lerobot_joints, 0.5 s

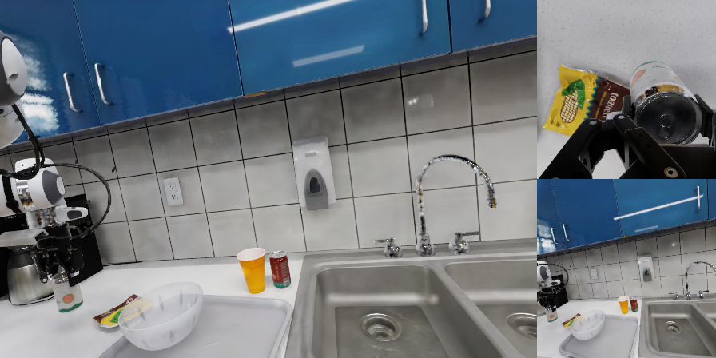R joints 20 18 19 -111 -8 129 41, 481 378 151, 0 0 -100, 0 100 0, 58. Camera -64 -371 430, 97 23 -11, 21 -97 -15
{"j1.pos": 20.2, "j2.pos": 18.4, "j3.pos": 19.1, "j4.pos": -111.2, "j5.pos": -7.8, "j6.pos": 128.7, "j7.pos": 40.7, "grip.pos": 66}

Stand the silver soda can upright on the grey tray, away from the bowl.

{"j1.pos": 15.0, "j2.pos": 7.8, "j3.pos": 18.9, "j4.pos": -120.3, "j5.pos": -3.5, "j6.pos": 128.0, "j7.pos": 33.3, "grip.pos": 21}
